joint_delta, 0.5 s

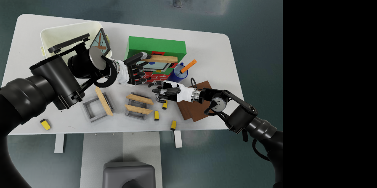R joints 56 -25 15 69 10 12 -21, 423 9 151, 11 93 36, 67 20 -72, 36, tips -65 119 176, -73 175 192, -67 123 143, -86 121 132, -107 126 124. L joints -99 31 19 -76 -80 20 30, 492 46 246, 64 -77 3, 4 -1 -100, 35, tips 31 111 191, 33 181 200, 40 128 150, 61 130 141, 82 136 135. Camera 195 170 748, 31 -19 -93, 0 -98 20

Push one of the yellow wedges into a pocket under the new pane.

R553487455497333547546505t500500500i500499500 L555574477329386495368506t500500500i500500500
